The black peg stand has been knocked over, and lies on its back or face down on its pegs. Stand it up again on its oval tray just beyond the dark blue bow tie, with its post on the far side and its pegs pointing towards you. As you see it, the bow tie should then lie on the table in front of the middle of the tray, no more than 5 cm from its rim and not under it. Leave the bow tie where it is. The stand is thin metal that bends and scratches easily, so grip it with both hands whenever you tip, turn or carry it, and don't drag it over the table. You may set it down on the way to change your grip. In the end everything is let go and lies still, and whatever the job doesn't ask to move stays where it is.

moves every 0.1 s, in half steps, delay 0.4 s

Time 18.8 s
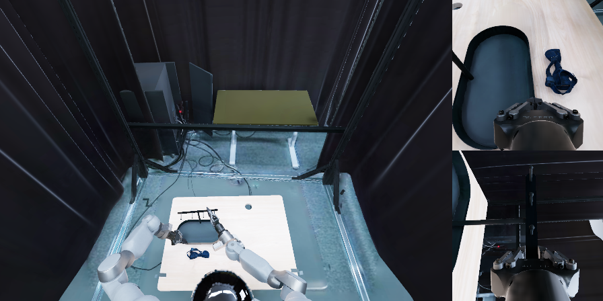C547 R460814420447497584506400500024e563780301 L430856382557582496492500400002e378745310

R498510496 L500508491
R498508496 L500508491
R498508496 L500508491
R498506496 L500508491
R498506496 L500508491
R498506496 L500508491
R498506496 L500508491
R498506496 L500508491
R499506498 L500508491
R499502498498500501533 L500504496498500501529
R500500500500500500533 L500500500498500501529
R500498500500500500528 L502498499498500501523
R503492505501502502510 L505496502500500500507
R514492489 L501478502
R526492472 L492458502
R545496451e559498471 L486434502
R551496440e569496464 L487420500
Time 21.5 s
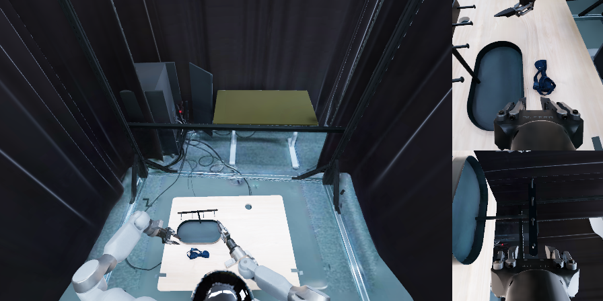C547 R476816398446499584506400503055e583779286 L422834376556583496493500400029e365732300

R508494507 L504498500
R505494506 L504498500
R502496504
hold
hold
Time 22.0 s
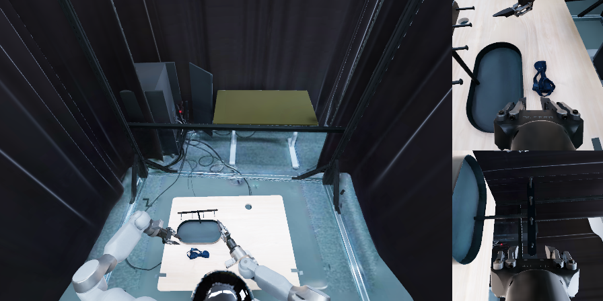C547 R476815398447498585507400502055e584779287 L423834376557582496493500400029e365732300

hold
hold
hold
hold
hold
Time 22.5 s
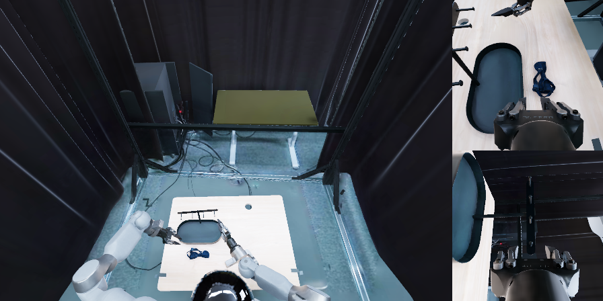C547 R477815399447498585506400501055e584779287 L423834376557582496493500400029e365732300

hold
hold
hold
hold
hold
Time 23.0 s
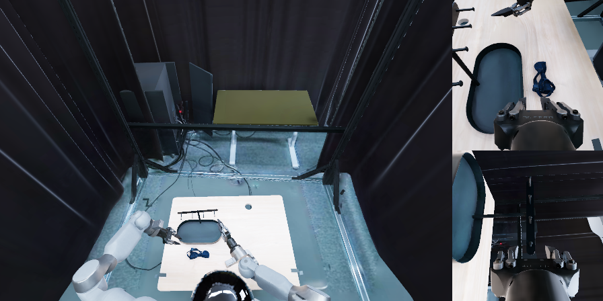C547 R477815399447498585507400501055e584779287 L423834376557582495493500400029e365732300

hold
hold
hold
hold
hold
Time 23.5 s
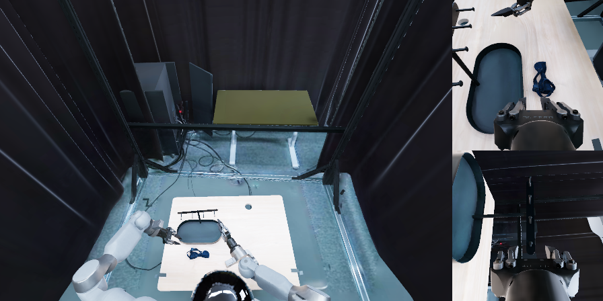C547 R477815399447498585507400501055e584779287 L423834376557582495493500400029e365732300

done
